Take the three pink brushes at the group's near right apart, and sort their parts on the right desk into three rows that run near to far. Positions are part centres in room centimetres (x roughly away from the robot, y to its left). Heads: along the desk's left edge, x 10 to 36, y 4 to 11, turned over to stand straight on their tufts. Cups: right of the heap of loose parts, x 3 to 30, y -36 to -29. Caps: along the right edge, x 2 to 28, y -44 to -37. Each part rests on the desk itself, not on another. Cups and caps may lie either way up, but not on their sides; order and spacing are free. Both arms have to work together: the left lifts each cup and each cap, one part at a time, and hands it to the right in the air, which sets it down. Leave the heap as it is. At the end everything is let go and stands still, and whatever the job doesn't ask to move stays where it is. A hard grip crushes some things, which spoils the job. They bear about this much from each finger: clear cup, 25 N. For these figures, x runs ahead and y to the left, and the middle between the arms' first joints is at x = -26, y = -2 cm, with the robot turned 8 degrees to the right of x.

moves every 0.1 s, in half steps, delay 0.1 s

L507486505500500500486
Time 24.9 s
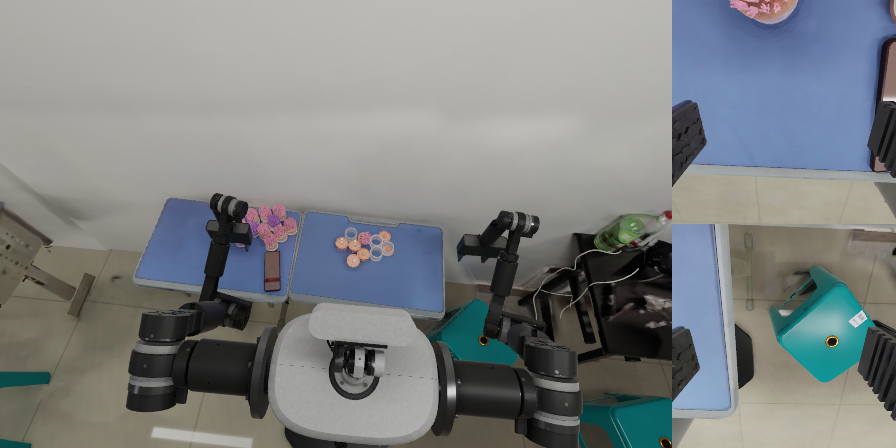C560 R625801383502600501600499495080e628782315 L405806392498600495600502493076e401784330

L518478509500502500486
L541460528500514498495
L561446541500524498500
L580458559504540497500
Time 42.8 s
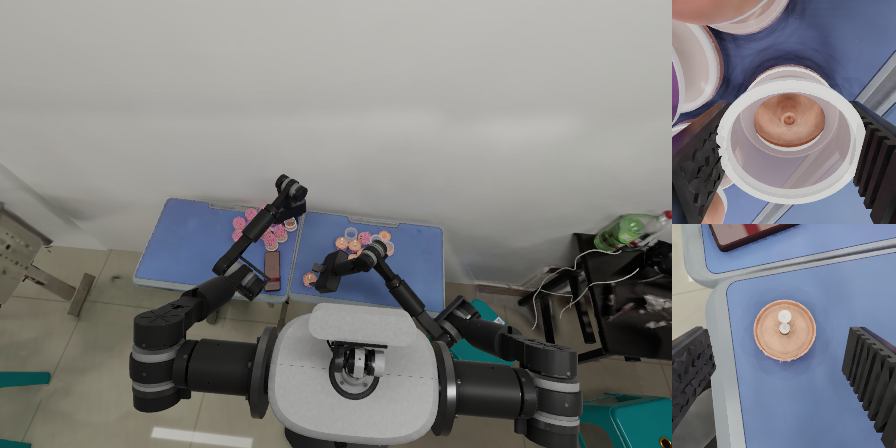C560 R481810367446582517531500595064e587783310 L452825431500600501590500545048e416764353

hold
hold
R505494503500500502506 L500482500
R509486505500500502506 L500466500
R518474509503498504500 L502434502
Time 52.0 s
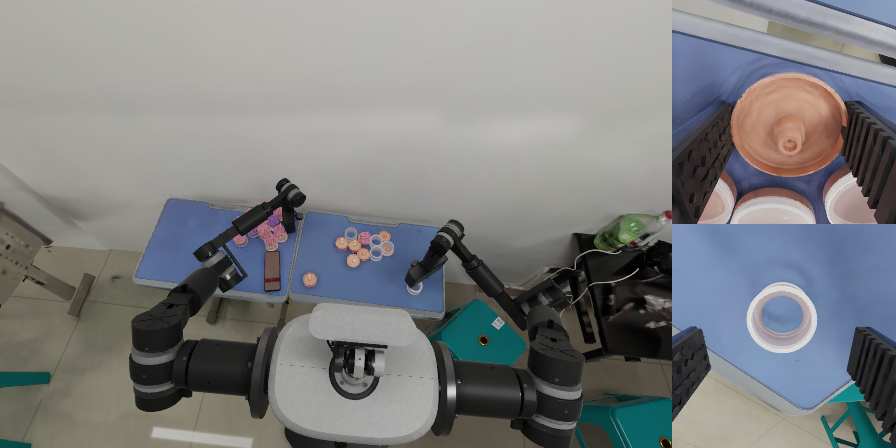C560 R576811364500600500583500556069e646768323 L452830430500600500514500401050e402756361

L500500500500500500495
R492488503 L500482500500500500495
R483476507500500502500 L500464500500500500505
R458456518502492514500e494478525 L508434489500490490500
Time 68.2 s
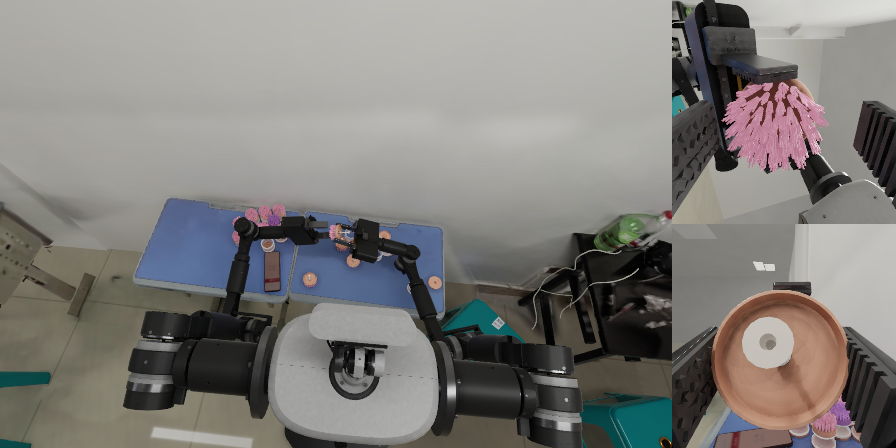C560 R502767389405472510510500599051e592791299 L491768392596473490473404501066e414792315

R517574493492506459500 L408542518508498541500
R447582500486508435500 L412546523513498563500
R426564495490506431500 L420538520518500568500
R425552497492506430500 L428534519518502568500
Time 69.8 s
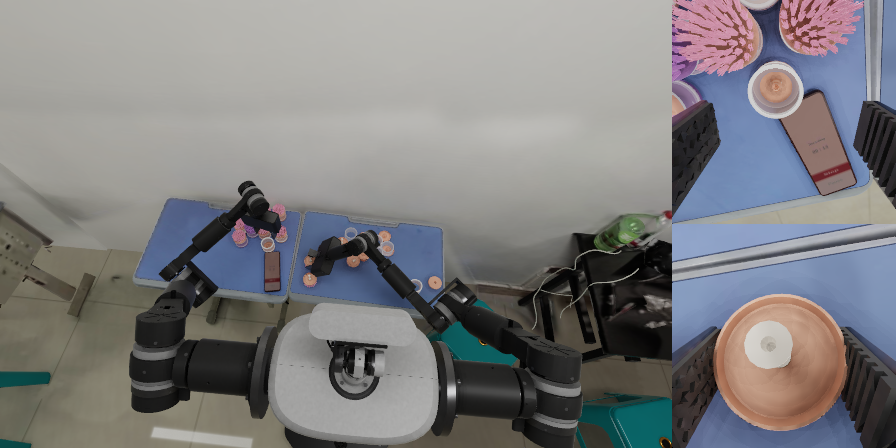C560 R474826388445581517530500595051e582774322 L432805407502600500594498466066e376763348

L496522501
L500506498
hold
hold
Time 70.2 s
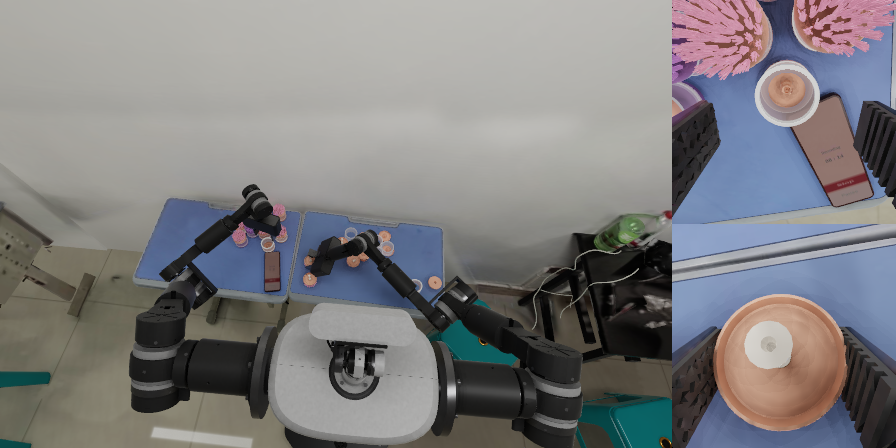C560 R475826388445581518530500595051e583774323 L431808407500600500594500467066e376764348

R500500500500500500514 L500512500
R500500500500500500513 L500524498500502500500
R504484499 L497546496500506500500
R510470499 L497566494500510500500
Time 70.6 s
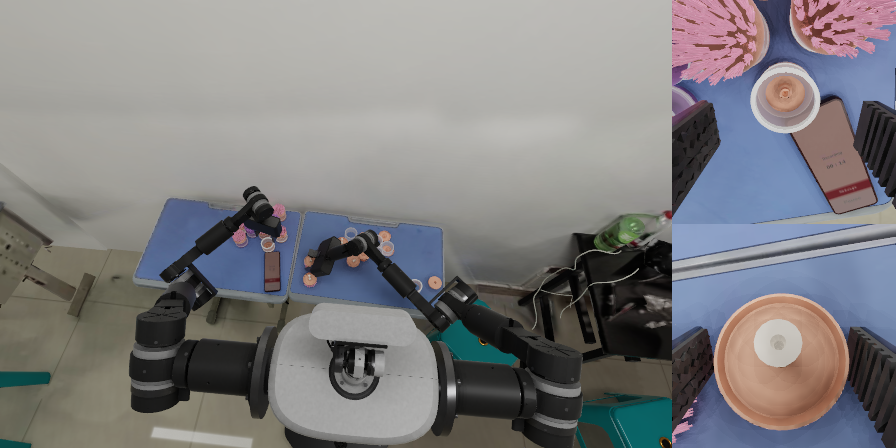C560 R475826388445582517530500595064e584774323 L432813407501600501593500464066e376766346

R518442497 L495562493498508500500
R523422494e534486527 L495552493498506500500
R518436497e528484528 L497536496
R514458502 L499524496
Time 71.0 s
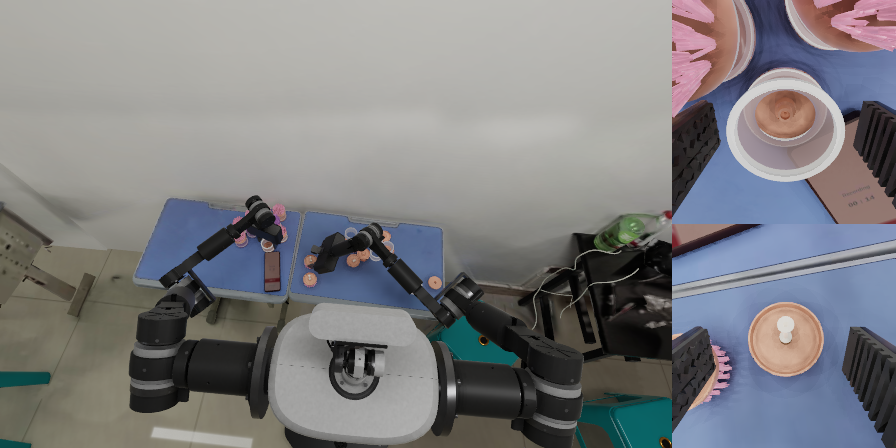C560 R479812388445582518530500595064e588772326 L431824406501600500591499460066e375768343

R508480501 L500510498
R502494502
hold
hold
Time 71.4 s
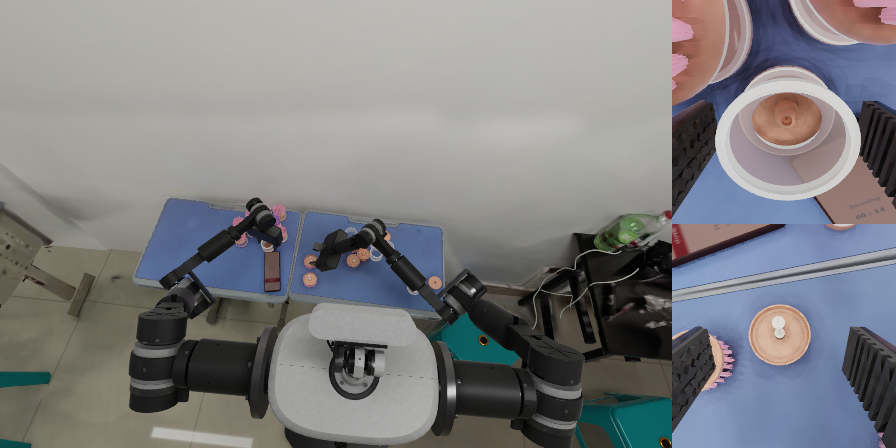C560 R480810387445582518530499595064e589771328 L431825406501600500592500460065e375769343

hold
L500502500500500500495
L500502500500500500495
L500500500500500500493
L498500500500500500493
L500500500500500500493
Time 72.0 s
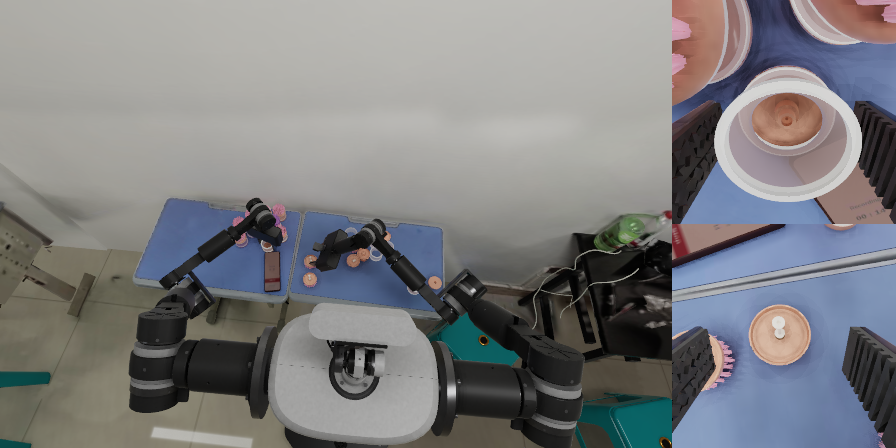C560 R480810387445582518530499595064e589771328 L431825406501600500591500460058e375769343

L500500500500500500493
L500500500500500500493
L500500500500500500493
L500502500500474500493
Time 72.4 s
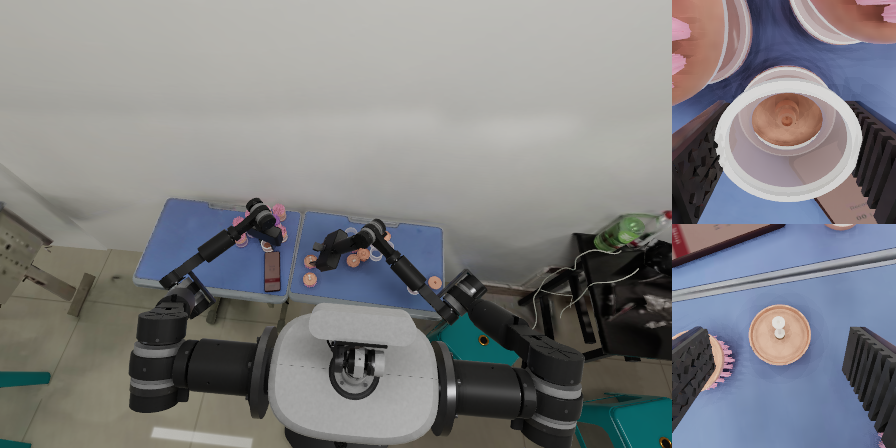C560 R480810387445582518530499595064e589771328 L431825406501600500591500460049e376770342

L498504500500448500493
L504504497500428500495
L504504497500410500495
L505506495500408498506
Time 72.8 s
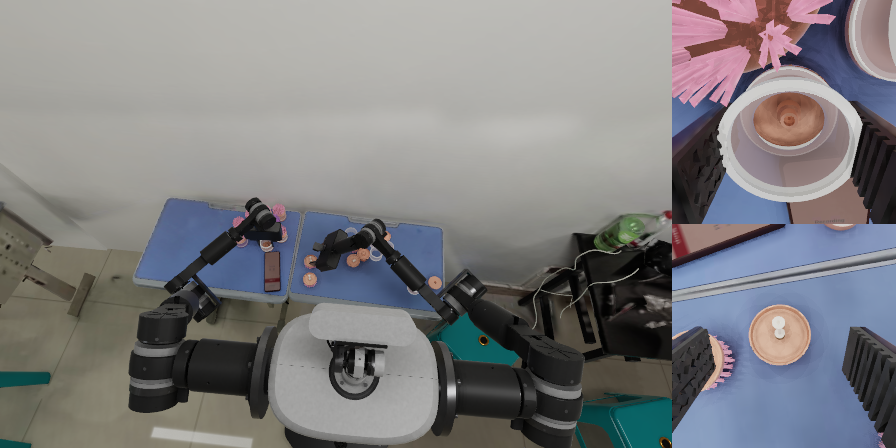C560 R480810387445582518530499595064e589771328 L430826407499600501599501515048e381774339

L507506495500408498500
L508506497500408498500e572540469
L508504497500408498500e580538468
L511506492499408496500
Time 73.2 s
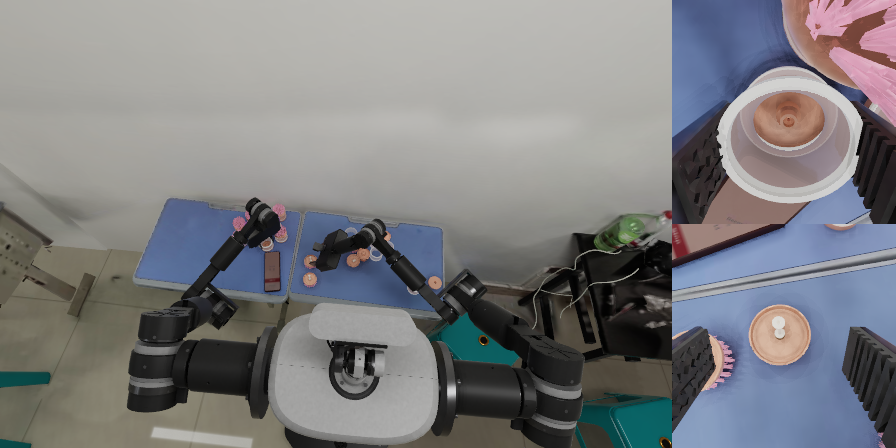C560 R480810387445582518530499595064e589771328 L429826407499600502563499578048e394781334

L511506492499408496500
L509498495498438498500
L509488495498470498500
L506492497500486498500
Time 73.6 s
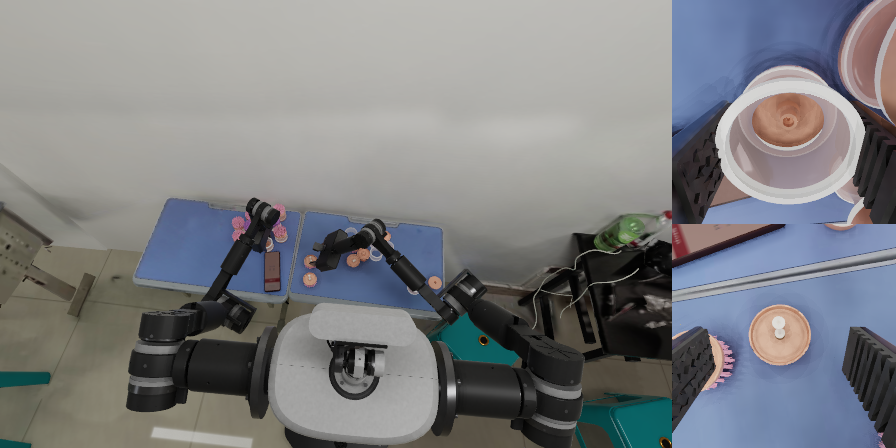C560 R480810387445582518530499595064e589771328 L430826406499600500518500598048e404785330

L504498499
hold
hold
R504492499500500500506 L500480500
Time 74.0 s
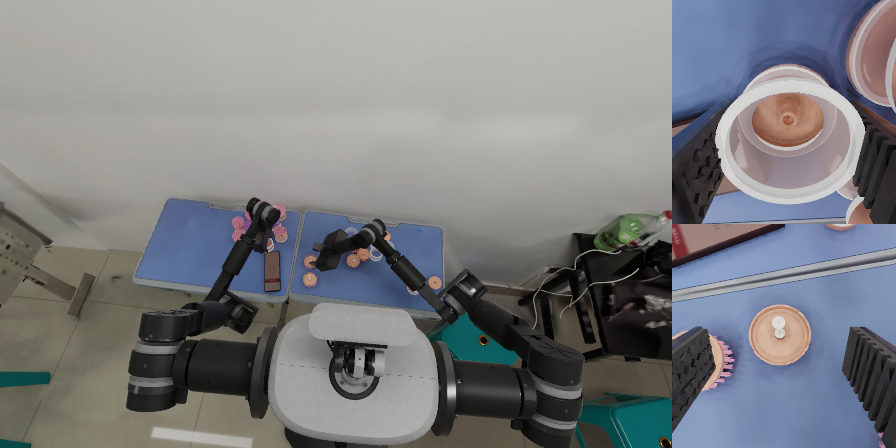C560 R480810387445582518530499595064e590771328 L430825406500600500517500599048e406785331

R508486501500500500506 L500462502
R516474502501500504500 L522434497500510488500
R525464502501498508500 L541406492499522478500
R539456504505496521500 L561420491504538459500
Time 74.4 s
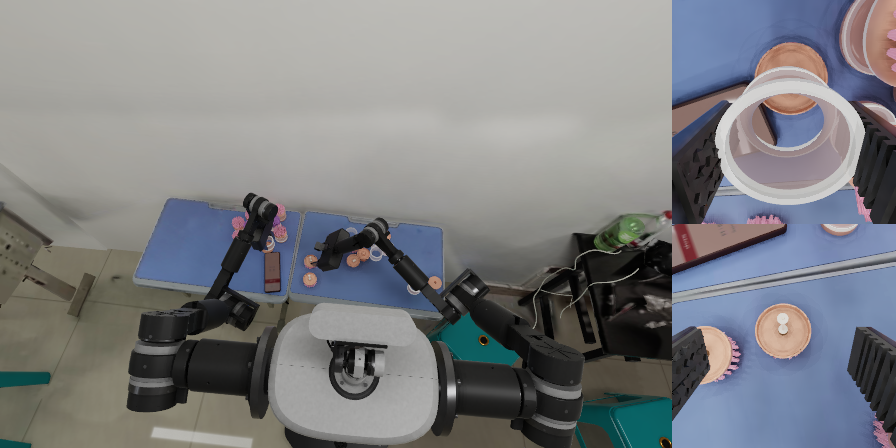C560 R483805386443580517529500596069e595773327 L434813403507600498525500597048e406783332

R551452504507494533500 L577440488507550442500
R563464505506492538500 L569452486511550442500
R565468504506492540500 L565456486517548441500
R569474504506494542500 L562458485523544440500e508516474
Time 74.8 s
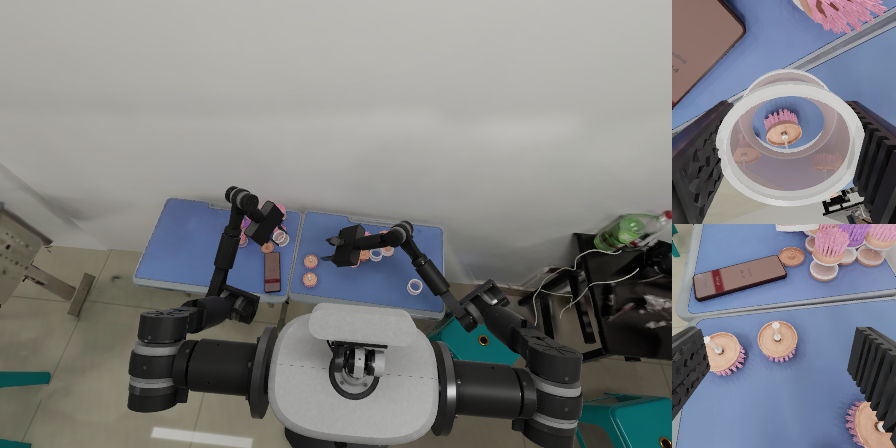C560 R493793387421559516521502598069e610779320 L451800401550587495556472578048e408783332

R569476504506494542500 L562460485527542439500e514516472
R569478504506494542500 L564460482531536439500
R567476504506494542500 L562458483533532438500
R565472504506494542500 L562460483537528440500
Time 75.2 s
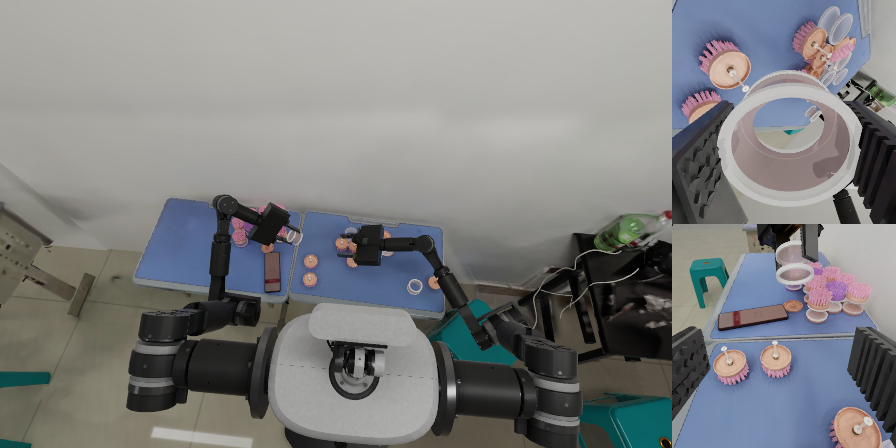C560 R506784388405528513514500599069e619786309 L466790397583556493552428546048e410787326

R559464505506494542500 L562462485541524437500
R503472510503496532500 L570462481543518437500
R451480513502498524500 L578462482543512437500
R434484508502498514500 L592474480533506453500e535514464
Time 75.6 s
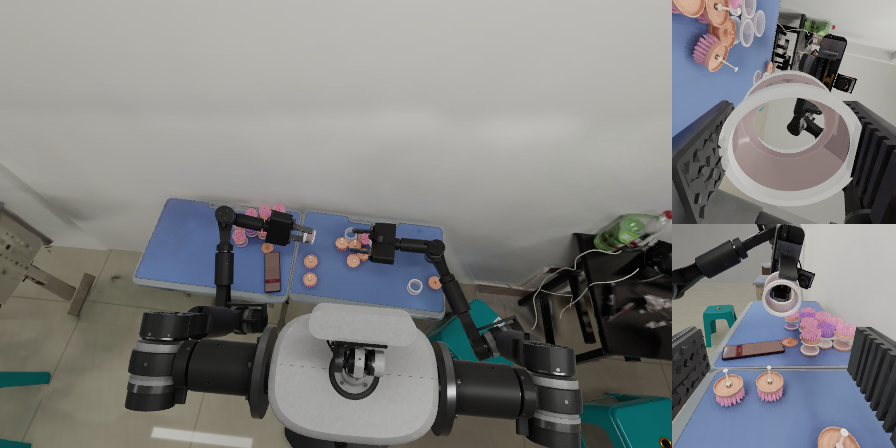C560 R509779390401503511511499599069e616789304 L481781394599514490514401508048e417790319

R440494505 L601484483522502468500e530510469
R456496503 L576496482510502484500
R466496503e464498501 L551498490
R474498502e470500501 L526498496e476504500
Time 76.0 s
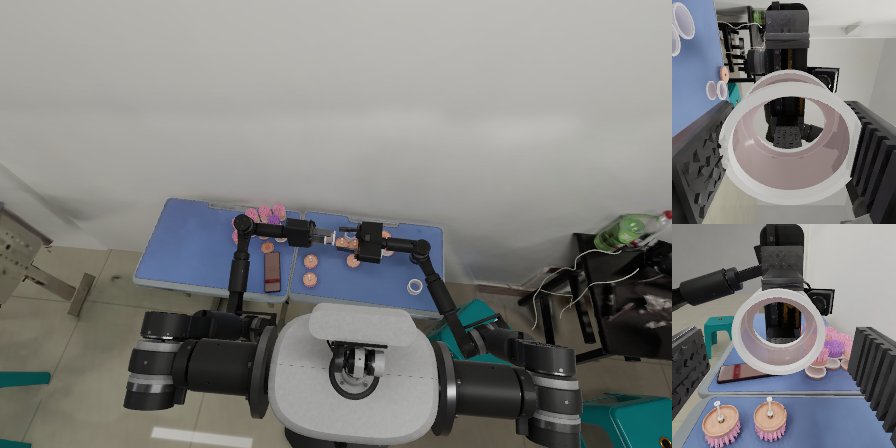C560 R499779390400502510510499600069e607789305 L497779392600500491500400499048e422791314

R480496503 L508498497e454506505
R490498501 L495510497
L496504501
hold
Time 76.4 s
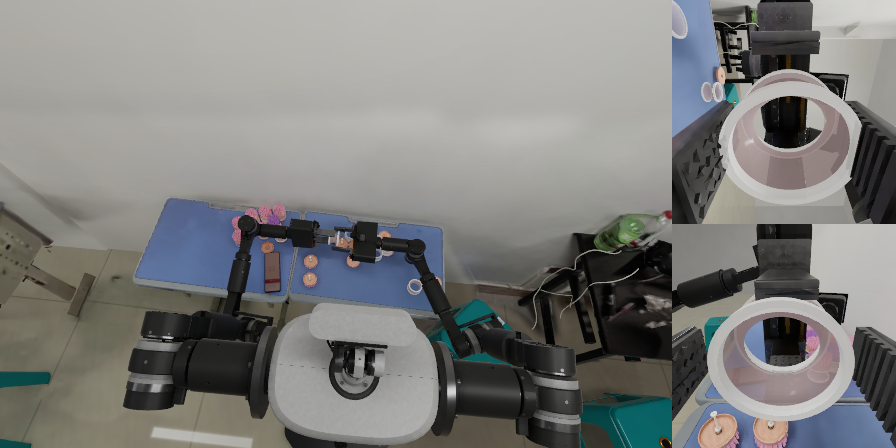C560 R497778390401501510510500599069e604789305 L498778391600499491499400499048e419792314

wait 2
R500500500500500500495
R500500500500500500495
R500500500500500500493
R500500500500500500493
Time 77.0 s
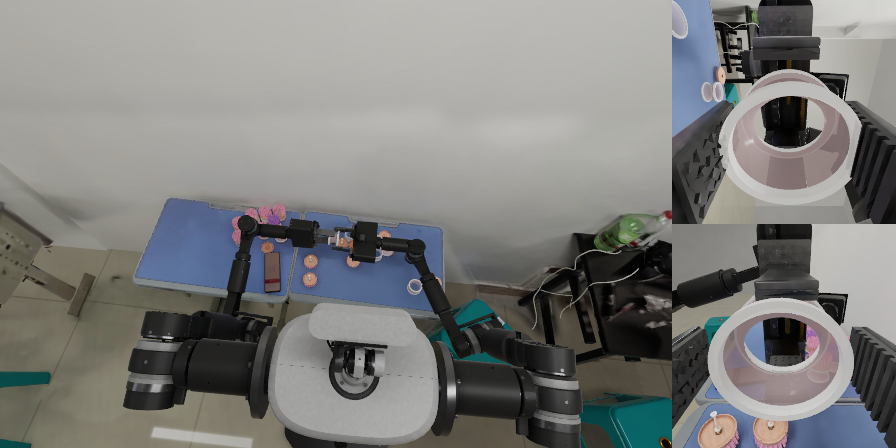C560 R497778390401501510510499599062e604789305 L498778391600499491499400499048e419792314

R500500500500500500493
R500500500500500500493
R500500500500500500493
R500500500500500500493
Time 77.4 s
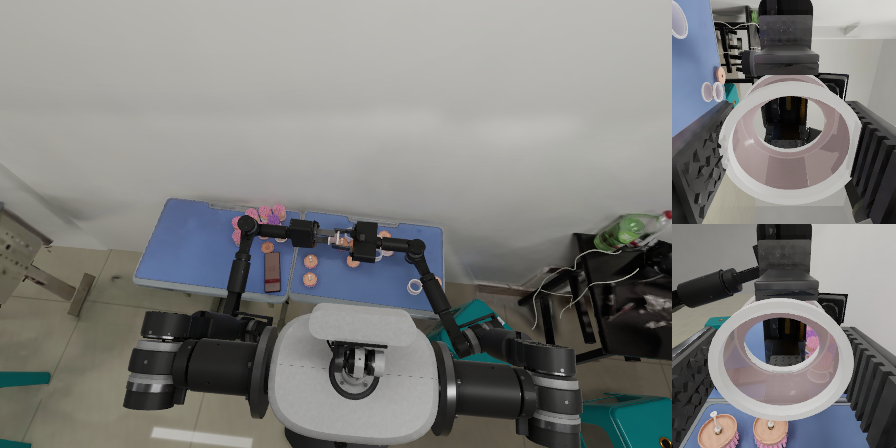C560 R497778390401501510510499599052e604789305 L498778391600499491499400499048e419792314

R500500500500500500493
R500500500500500500493
R500500500500500500493
R500500500500500500495
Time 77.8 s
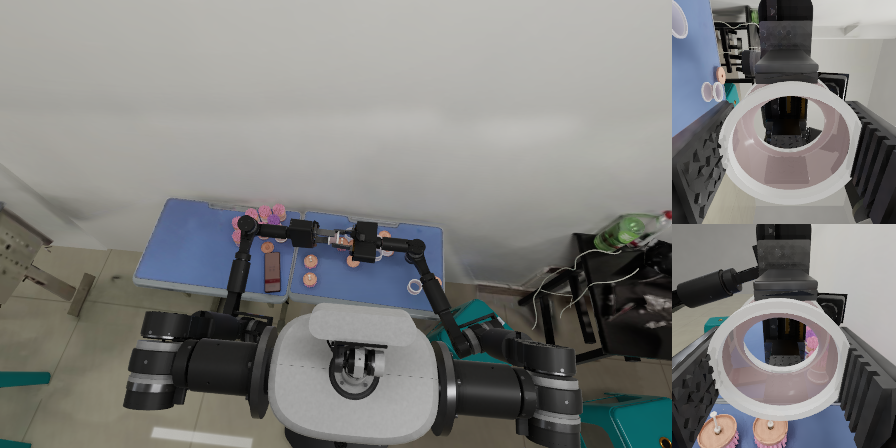C560 R497778390401501510510499599047e604789305 L498778391600499491499400499048e419792314

R500500500500500500495 L500500500500500500519
R500500500500500500506 L500500500500500500519
R518500497 L482500501500500500506e462502506
R536500497 L466500503e449502508
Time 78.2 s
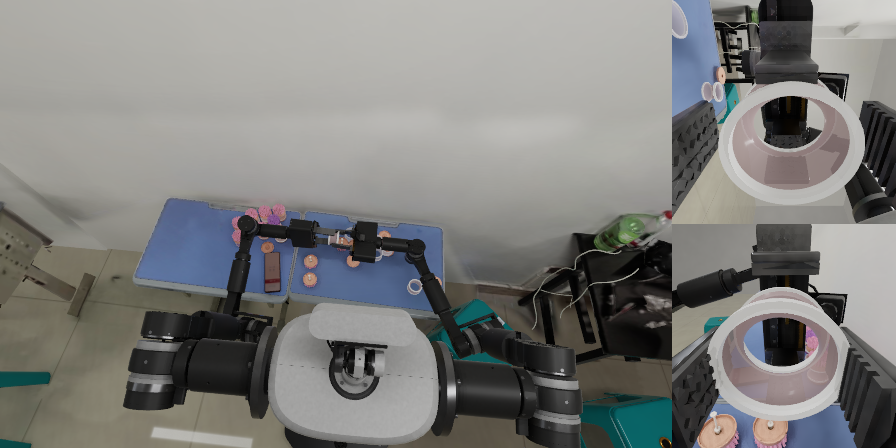C560 R497778390400501510510499600047e606789305 L497778391600498491498400499066e416792314

R572504493495500495500 L430510508502502512500
R602508491492500489500 L405510512501500518500
R614522491481504468500 L398520519504498540500
R618532488468506448500e622472516 L402530523507500562500
